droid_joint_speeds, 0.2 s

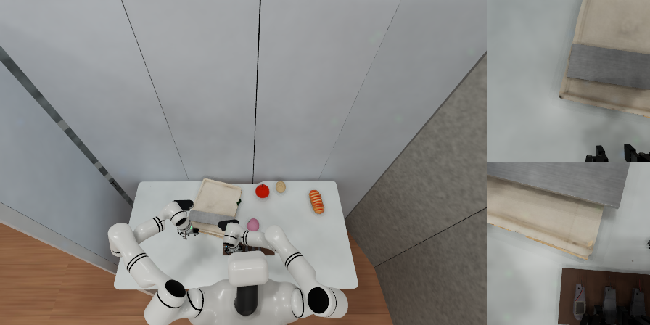R joints 91 128 -156 -42 77 62 71, 279 65 18, 7 1 -100, 6 -100 0, 22. L joints -47 -64 142 94 -78 -64 -53, 333 271 132, 11 0 -99, 1 -100 0, 28. Camera -83 1 1403, 55 1 -84, 0 -100 -1

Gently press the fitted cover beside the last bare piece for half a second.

[0.01, 0.00, 0.00, 0.01, 0.00, 0.01, 0.00, 0.52, 0.00, 0.00, 0.00, 0.00, 0.00, 0.00, 0.00, 0.55]
